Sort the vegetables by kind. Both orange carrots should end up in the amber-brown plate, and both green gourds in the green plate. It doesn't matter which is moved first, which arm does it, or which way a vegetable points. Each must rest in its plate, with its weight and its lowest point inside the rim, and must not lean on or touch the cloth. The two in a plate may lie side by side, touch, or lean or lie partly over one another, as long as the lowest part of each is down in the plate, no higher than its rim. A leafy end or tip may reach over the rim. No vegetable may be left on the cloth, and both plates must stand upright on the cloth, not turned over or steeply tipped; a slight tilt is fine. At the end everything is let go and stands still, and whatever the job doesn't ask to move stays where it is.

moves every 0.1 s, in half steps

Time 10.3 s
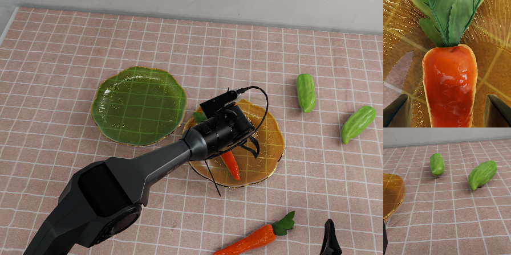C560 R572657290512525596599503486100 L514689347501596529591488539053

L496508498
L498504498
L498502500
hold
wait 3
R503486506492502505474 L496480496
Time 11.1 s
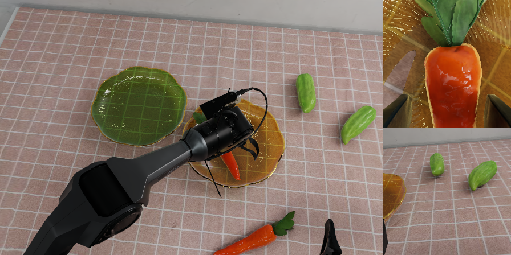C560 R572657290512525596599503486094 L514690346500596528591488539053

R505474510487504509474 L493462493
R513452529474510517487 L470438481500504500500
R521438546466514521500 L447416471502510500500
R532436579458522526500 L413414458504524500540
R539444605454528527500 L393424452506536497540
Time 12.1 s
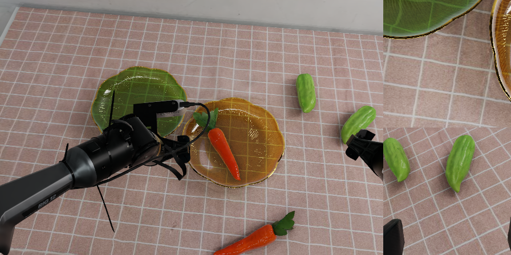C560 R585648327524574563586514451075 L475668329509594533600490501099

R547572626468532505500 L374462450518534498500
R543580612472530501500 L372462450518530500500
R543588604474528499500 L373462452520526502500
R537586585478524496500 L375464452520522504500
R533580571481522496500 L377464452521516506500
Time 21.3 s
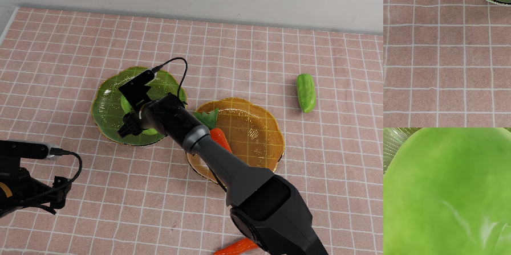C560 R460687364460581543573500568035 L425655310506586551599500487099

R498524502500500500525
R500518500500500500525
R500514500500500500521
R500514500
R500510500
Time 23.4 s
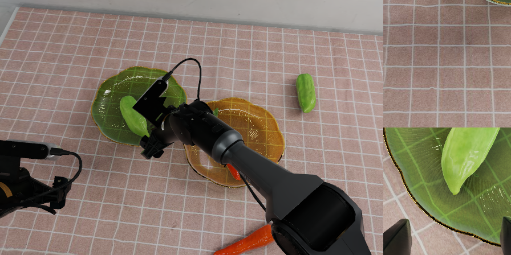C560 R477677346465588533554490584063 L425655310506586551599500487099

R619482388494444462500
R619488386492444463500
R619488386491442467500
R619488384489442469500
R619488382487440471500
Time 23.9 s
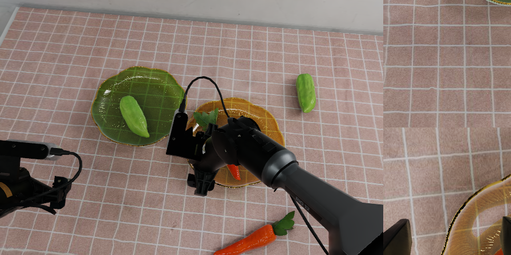C560 R501673323475595517513486598063 L425655310506586551599500487099

R619488382483440474500
R617490382482442478500
R617490382480444480500
R606490391482450484500
R595492400483458488500
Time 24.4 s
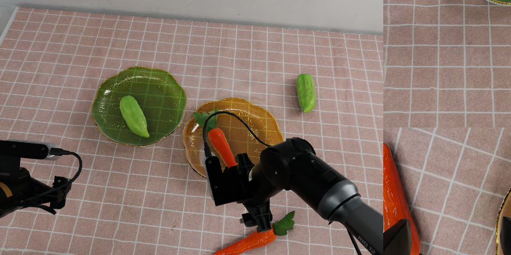C560 R522670303484599501473495596063 L425655310506586551599500487099

R578494416485472491500
R565494429487484493500
R547494447492492497500
R534496458494498497500
R521498472494500499500
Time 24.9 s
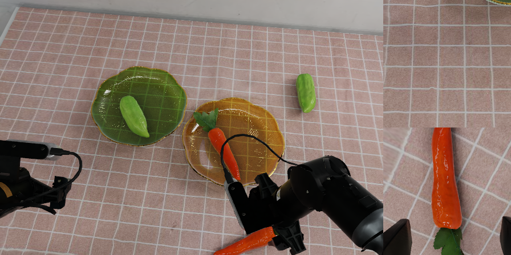C560 R532669293487599497464498593063 L425655310506586551599500487099

R514500479494502499500
R510500483494500497500
R508500483494500497500
R509500485494500499500
R509500485494500499500
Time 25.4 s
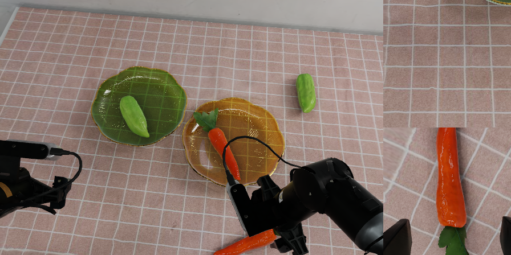C560 R533669292487599496464499593063 L425655310506586551599500487099

R507500487494500499500
R503500492
R502500496
hold
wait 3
R500516502
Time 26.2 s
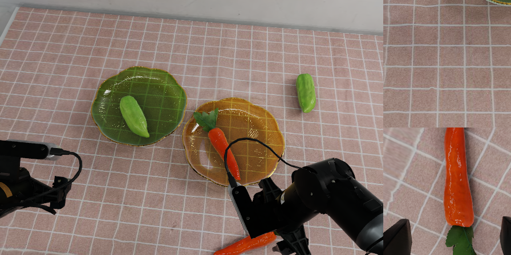C560 R534669290488599493464502593063 L425655310506586551599500487099

R498532502
R495558507502498500500
R491578513
R487590513504494500500
R485590512504494502500
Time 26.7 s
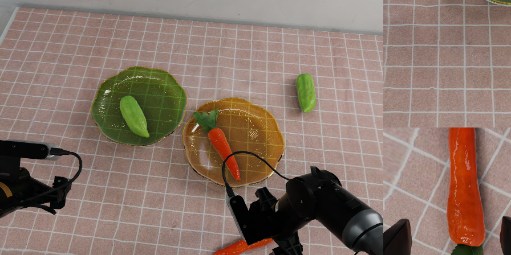C560 R534681289489599492463503593063 L425655310506586551599500487099

R485578510504494502500
R485568508504494502500
R487550507
R490540505
R492524505502498500476
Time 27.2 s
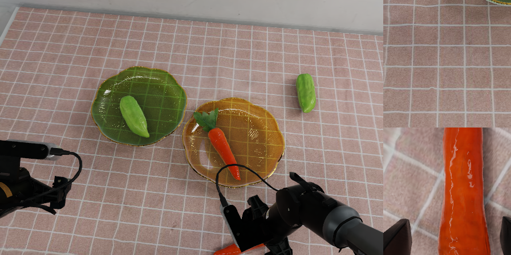C560 R532692290488599492460502592058 L425655310506586551599500487099

R494516505502498500477
R494510505502498500488
R494508505
R496508504
R496506504
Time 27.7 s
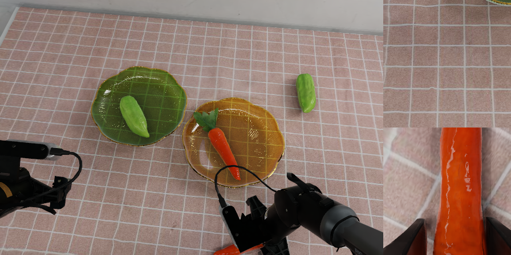C560 R532693290488599493460502591040 L425655310506586551599500487099

R496506502500500500460
R498504502500500500460
R498502502500500500467
R500500500500500500468
R500500500500500500469
R500500500
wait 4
R500476502
R502454504
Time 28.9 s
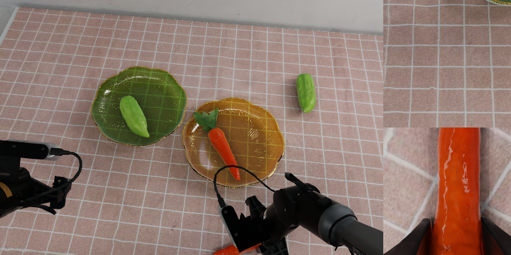C560 R531693290488599493459502591032 L425655310506586551599500487099

R501430528502518500490
R503414546500536498490
R505424574500556496490
R507438590500568496490
R508458604500576496490
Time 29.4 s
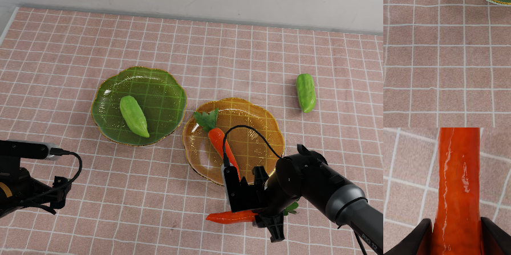C560 R529680303486599498488500599032 L425655310506586551599500487099

R507472608498578496490
R507482614498580496490
R506488618498580496490
R506492622498580496490
R506494624498578498490
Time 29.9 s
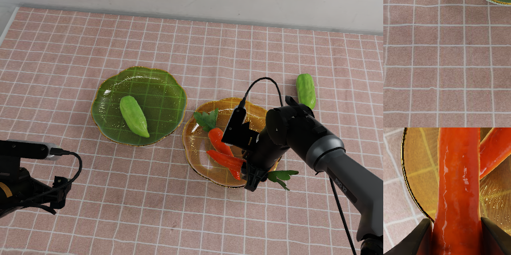C560 R528678328488599504541502591032 L425655310506586551599500487099

R508500618500574498490
R509504610500568498490
R509510592500554498490
R510516579500542498490
R511520553500524498490
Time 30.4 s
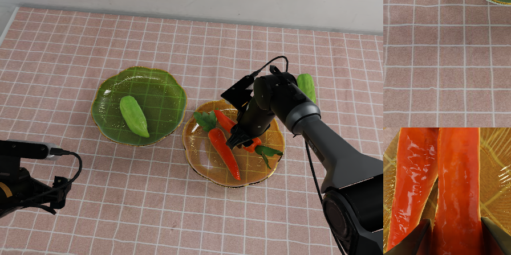C560 R527683348490599508572502569032 L425655310506586551599500487099

R513520533500514498490
R514508517500506498490
R513496511
R511488509
R511488507
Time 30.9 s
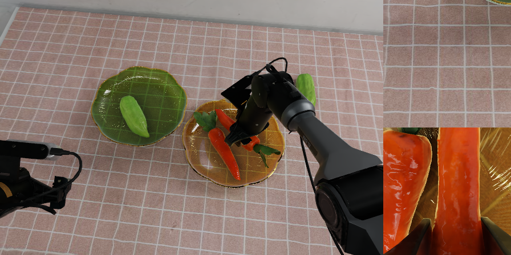C560 R527686350490599506574503567032 L425655310506586551599500487099

R511488505
R511488505
R511490505
R508492503
R504494502
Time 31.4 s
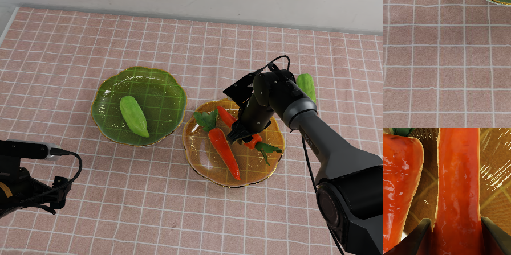C560 R528685351491599507575502566032 L425655310506586551599500487099

R502494500
R500496500
R500496500
R500496500
hold
hold
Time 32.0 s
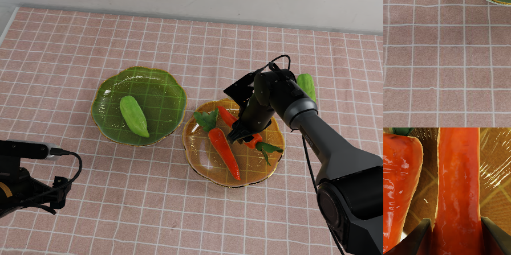C560 R529685351491599508575502566032 L425655310506586551599500487099

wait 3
R500514500
R500526500
R500536500
R500542500
R498542502
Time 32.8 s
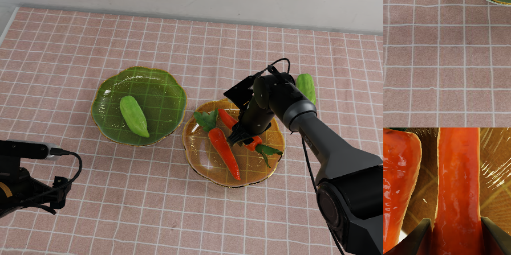C560 R529687350491599507575502566032 L425655310506586551599500487099

R498540502
R498530502500500500521
R498522502500500500521
R498518500500500500517
R498518500
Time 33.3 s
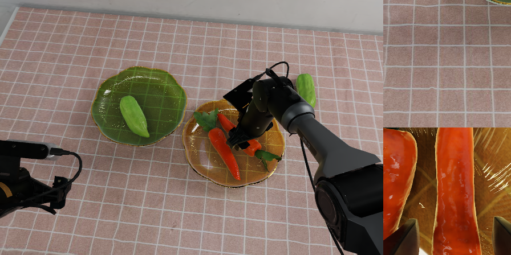C560 R529690350491599508575502566051 L425655310506586551599500487099

R498518500
R498516500
R498514500
R498510498
R498504500
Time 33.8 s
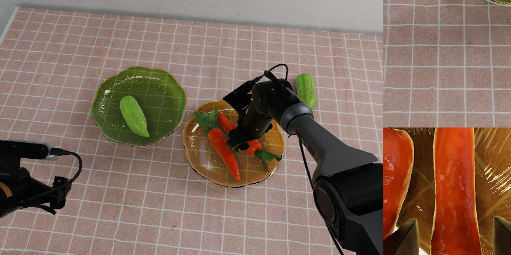C560 R529692350491599507575502566051 L425655310506586551599500487099

hold
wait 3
R500478500
R504458500
R523440510506512501522
R544424518513522505522
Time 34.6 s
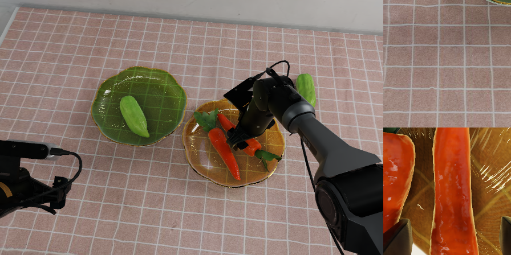C560 R530688351491599509577501564067 L425655310506586551599500487099

R574428537525538508511
R595440547531550509500
R604458556537556512500
R607468564541558512500
R609474565544556514500
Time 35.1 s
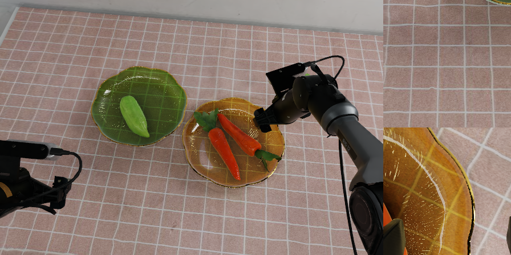C560 R548680361492594533594496534073 L425655310506586551599500487099

R609476567544554514500
R603478562541550512500
R594480559539544512500
R579480550533536509500
R571482543529530507500
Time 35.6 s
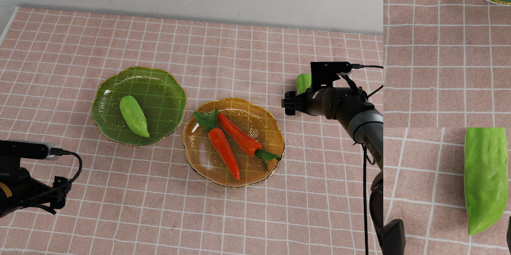C560 R566678372500582557600499502073 L425655310506586551599500487099

R554488533519520504500
R543496524510514503500
R527498513504508500500
R517494508
R511490507
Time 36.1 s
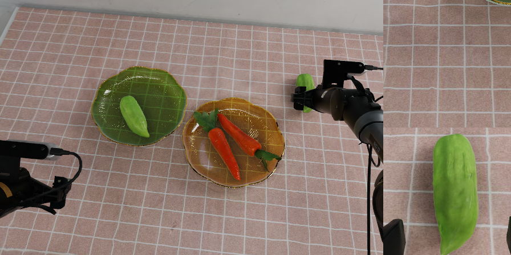C560 R572678375503580560600500494073 L425655310506586551599500487099

R507490507
R507488507
R507490507
R507490505
R504494504
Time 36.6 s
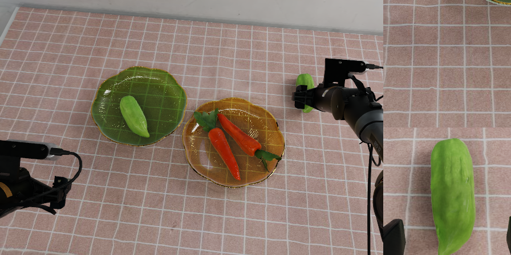C560 R573678376504579561600500494073 L425655310506586551599500487099

R502496502
R500496502
hold
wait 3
R499512514
R501524526500498500500
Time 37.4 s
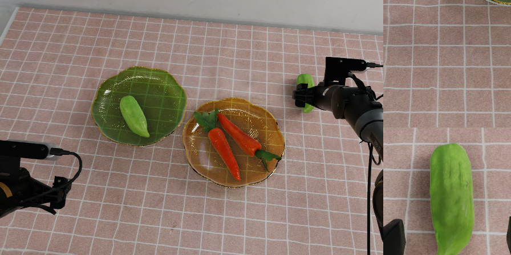C560 R573677377504579562600500493073 L425655310506586551599500487099

R500544544500496500500
R501560554
R499562552498496502500
R499558546
R499544534
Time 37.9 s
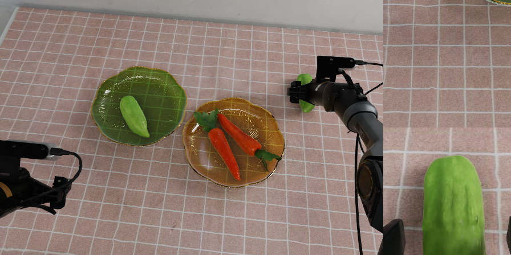C560 R573688387503579561600500496073 L425655310506586551599500487099

R499534526
R499520514500500500480
R499510506500500500480
R498504500500500502490
R498504500
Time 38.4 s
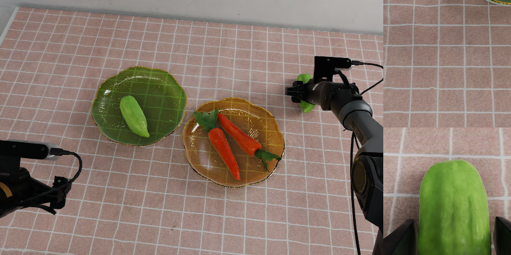C560 R574691390503579562600500496054 L425655310506586551599500487099

R498504500
R498504500
R498504498498500500460
R500504500500500500460
R500504500500500500461
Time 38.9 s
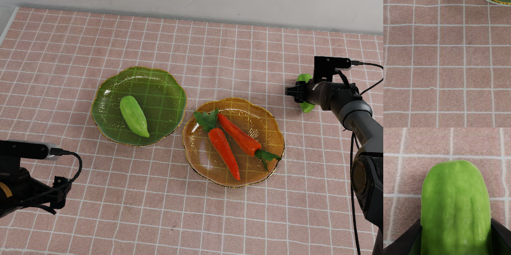C560 R573691390502579562600500496039 L425655310506586551599500487099

R498502500500500500462
R500502498500500500462
R500502498500500500462
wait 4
R499482492
R497462486
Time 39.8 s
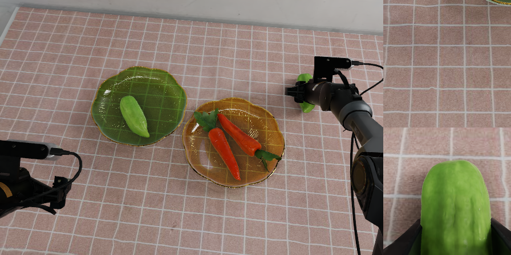C560 R573691389502578562600500496039 L425655310506586551599500487099

R474436477498498502490
R451412471498496502490
R406416469501494506490
R366428469501494510490
R344454471499492512490
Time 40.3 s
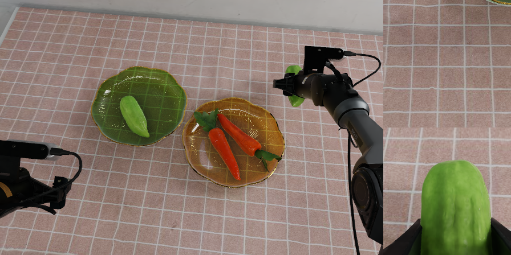C560 R558677385497578563600505498039 L425655310506586551599500487099

R338472472497494512490
R339484476497494512490
R341484480499496512490
R342482484501496512490
R342488486499496512490
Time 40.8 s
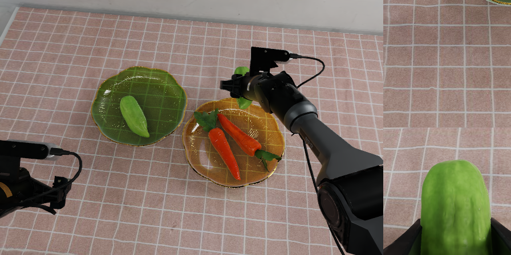C560 R525674381487577563599515503039 L425655310506586551599500487099

R342496484497496510490
R342498484497496510490
R344500483497498510490
R348502483497500512490
R364508483497500510490
